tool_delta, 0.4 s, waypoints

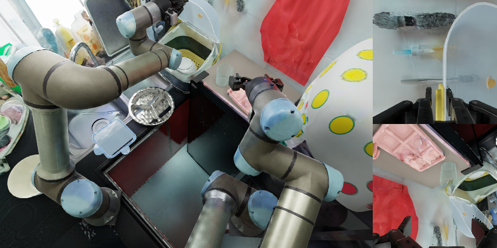R 213 528 467, 6 52 85, -100 0 7, 88. L 10 506 877, 72 4 70, -3 100 -3, 22. Camera 970, 1 88 48, 100 -1 0

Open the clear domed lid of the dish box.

L500497512494500500478
